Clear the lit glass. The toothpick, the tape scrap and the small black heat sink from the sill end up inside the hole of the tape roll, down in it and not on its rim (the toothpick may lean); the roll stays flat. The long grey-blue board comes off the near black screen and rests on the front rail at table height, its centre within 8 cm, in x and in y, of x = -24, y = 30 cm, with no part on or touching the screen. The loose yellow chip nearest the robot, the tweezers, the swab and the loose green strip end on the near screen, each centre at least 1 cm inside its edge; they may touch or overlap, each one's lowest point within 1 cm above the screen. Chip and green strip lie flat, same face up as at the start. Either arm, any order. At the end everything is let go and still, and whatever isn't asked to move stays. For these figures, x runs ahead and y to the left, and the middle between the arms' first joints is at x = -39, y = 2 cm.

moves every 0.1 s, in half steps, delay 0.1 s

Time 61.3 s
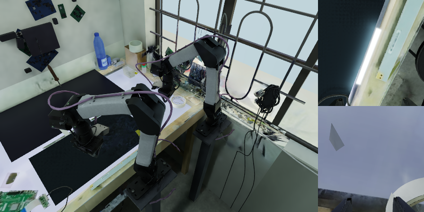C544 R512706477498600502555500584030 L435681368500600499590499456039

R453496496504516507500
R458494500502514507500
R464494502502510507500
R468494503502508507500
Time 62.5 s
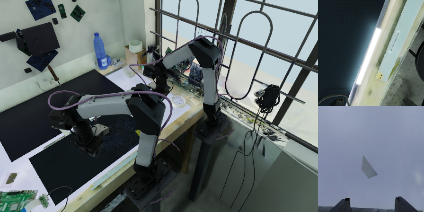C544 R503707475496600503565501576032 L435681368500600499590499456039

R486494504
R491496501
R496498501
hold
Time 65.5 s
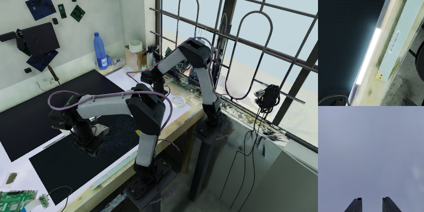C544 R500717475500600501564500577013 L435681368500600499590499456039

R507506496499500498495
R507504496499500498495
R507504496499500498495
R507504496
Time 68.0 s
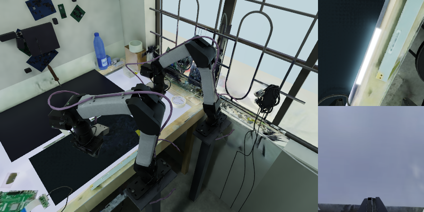C544 R501706475501600500564499577000 L435681368500600499590499456039

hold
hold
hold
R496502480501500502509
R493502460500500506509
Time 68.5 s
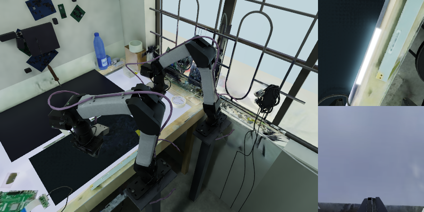C544 R501706475501600500564499577001 L435681368500600499590499456039

R493502441501500509519
R493502439501500509513
R491504449503502509507
R489506459501504509510
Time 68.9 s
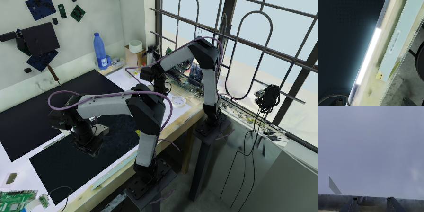C544 R501705466499600501562500578020 L435681368500600499590499456039

R493508467502504507510
R494506473502504507505
R494506477502504507500
R496506480500504506500
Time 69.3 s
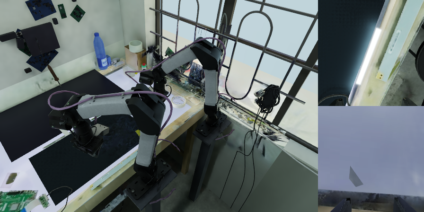C544 R500706461496600502562501578030 L435681368500600499590499456039

R498506487
R498506485
R497506482501500504500
R498506480
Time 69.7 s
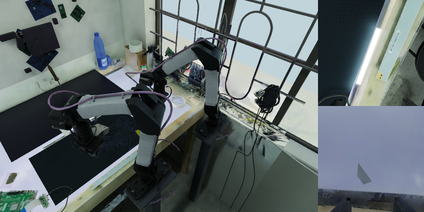C544 R499705459495600503563502578030 L435681368500600499590499456039

R498506487
R499506496
R501506498
R501506498
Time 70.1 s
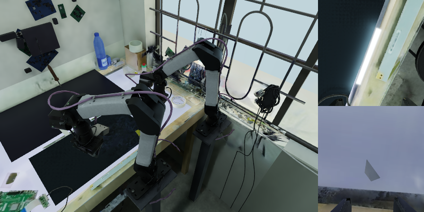C544 R499705457494600503563502578030 L435681368500600499590499456039

R501506498
R501504498
hold
hold
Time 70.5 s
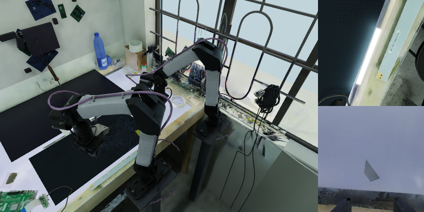C544 R499706457493600503563502578030 L435681368500600499590499456039

hold
hold
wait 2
R501512498499500498505
R501524498497500495505
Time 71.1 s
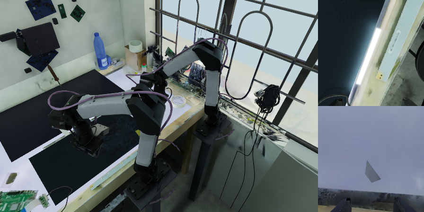C544 R499706457493600503563502578030 L435681368500600499590499456039

R499538498499500491505
R499552498495500488500
R502558499496500486500
R502554501497500489500
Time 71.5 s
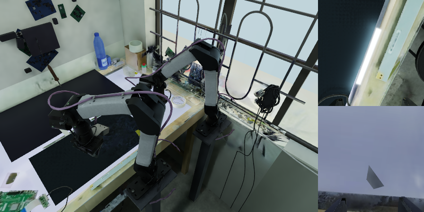C544 R499710456495600502563501578036 L435681368500600499590499456039

R499540502499500491500
R499534502498500493500
R502528501498500493500
R502524501498500493500
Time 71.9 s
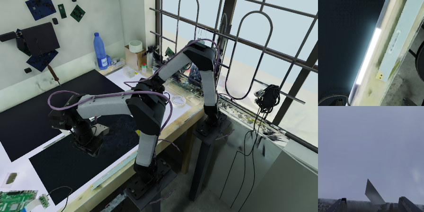C544 R498715456498600501563500578036 L435681368500600499590499456039

R502520501498500493500
R504516501500500494500
R502514501499500496495
R502512501499500496495
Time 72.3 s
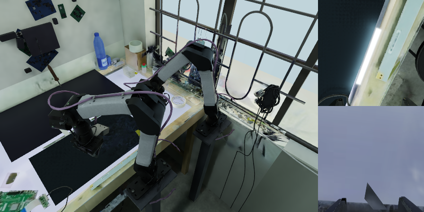C544 R498716456499600501563500578036 L435681368500600499590499456039

R502512501499502496495
R502510501499502496495
R500506500499500498495
R500506500499500498495
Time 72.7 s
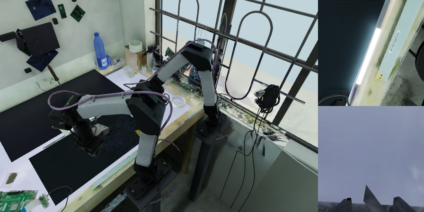C544 R499717456500600501563500578028 L435681368500600499590499456039

R500506500499500498495
R502506501501500498495
R502504501500500500495
R502506499500500500495
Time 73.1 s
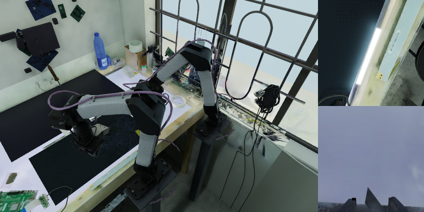C544 R498717456500600500563500578022 L435681368500600499590499456039

R502506499500500500495
R504506499500500500495
R504504499499500498495
R507506498499500498495
